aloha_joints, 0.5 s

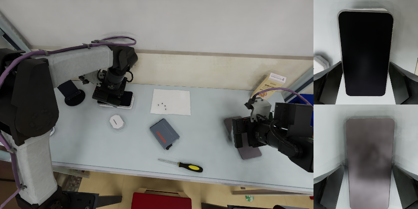R joints -1 74 25 -5 -10 -13, 269 -296 18, 58 15 -80, 25 -97 0, 87. L joints -20 125 97 -67 -27 -108, 398 216 41, 8 46 -89, 100 -6 6, 78. Camera 54 2 560, 52 6 -85, 7 -100 -3
[-0.350, 2.185, 1.698, -1.172, -0.472, -1.890, 0.90, -0.023, 1.298, 0.437, -0.085, -0.166, -0.225, 0.99]

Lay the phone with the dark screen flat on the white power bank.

[-0.350, 2.183, 1.678, -1.149, -0.476, -1.880, 0.43, -0.023, 1.311, 0.433, -0.062, -0.161, -0.229, 1.00]
